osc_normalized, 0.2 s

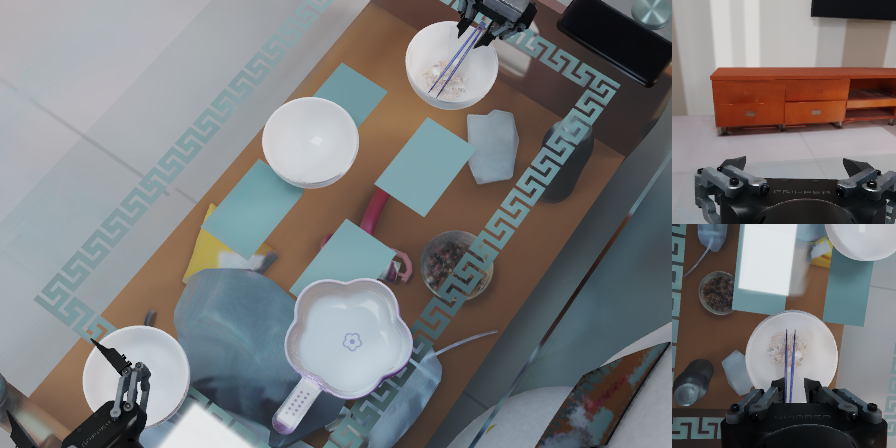R 437 -436 98, 23 1 -97, 96 13 23, 21. L 538 194 170, 95 -17 -27, -18 -98 2, 103. Camera 164 211 1128, 23 -31 -92, -80 -60 0

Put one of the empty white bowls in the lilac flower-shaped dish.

[0.007, 0.187, 0.075, 0.009, -0.005, 0.105, 0.49, 0.000, 0.000, 0.000, 0.000, 0.000, 0.000, -1.00]
